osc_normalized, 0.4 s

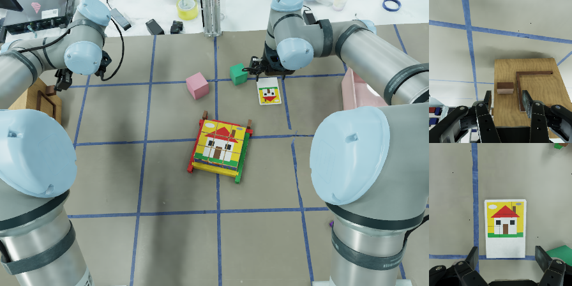R 753 -193 46, 0 0 -100, -3 100 0, 87. L 720 500 122, -13 69 -71, -98 -18 1, 50. Camera 177 -20 801, 41 3 -91, -2 -100 -4

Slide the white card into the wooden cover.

[0.000, 0.000, 0.000, 0.000, 0.000, 0.000, -1.00, -0.024, 0.157, -0.144, 0.000, 0.000, 0.000, -0.14]
